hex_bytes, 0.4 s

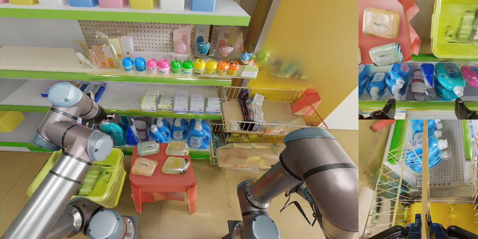R 599 889 457, -33 40 86, -6 -91 40, 9. L -323 558 512, 2 88 47, -100 0 3, 88. Camera 1320, 2 72 69, 100 -2 0

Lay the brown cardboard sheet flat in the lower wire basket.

6348AFA0C79482D866FEE800800800800800800000
